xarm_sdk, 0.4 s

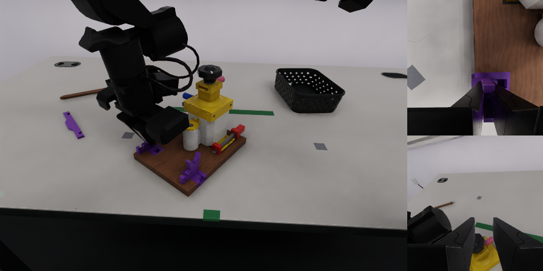R 241 -73 291, 79 48 -37, 40 -87 -28, 21. L 226 113 35, 10 -8 -99, -61 -79 0, 8. Camera -110 -2 301, 80 2 -60, 4 -100 2
right.set_servo_cartesian([241.0, -72.8, 290.7, -142.7, -62.0, -9.5])
right.set_gripper_position(223)
left.set_servo_cartesian([226.2, 112.8, 34.8, -179.9, -7.4, -37.7])
left.set_gripper_position(85)

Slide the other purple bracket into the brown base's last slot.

right.set_servo_cartesian([241.2, -73.0, 290.9, -142.6, -62.1, -9.7])
right.set_gripper_position(215)
left.set_servo_cartesian([220.6, 105.4, 34.6, -179.9, -7.3, -37.6])
left.set_gripper_position(0)
